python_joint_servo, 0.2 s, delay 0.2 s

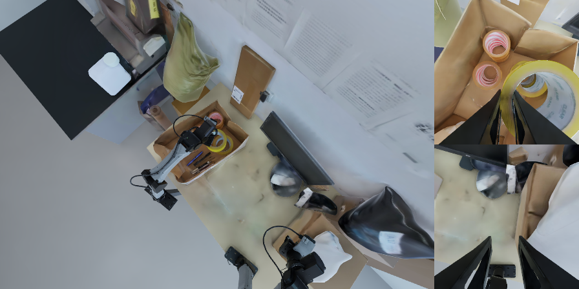R joints -13 77 99 -85 -7 -12, 274 -349 306, 48 2 -88, 3 -100 -1, 43. L joints -8 110 118 -73 -6 -17, 446 268 235, 43 4 -90, 17 -98 4, 20. Camera 265 62 1235, 16 13 -98, 61 -79 0
right.servo_j([-0.219, 1.341, 1.729, -1.476, -0.122, -0.212])
right.gripper.move(0.043)
left.servo_j([-0.136, 1.919, 2.053, -1.265, -0.100, -0.291])
left.gripper.move(0.020)

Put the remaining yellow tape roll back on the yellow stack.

right.gripper.move(0.044)
left.servo_j([-0.230, 2.084, 2.222, -1.205, -0.181, -0.405])
left.gripper.move(0.000)
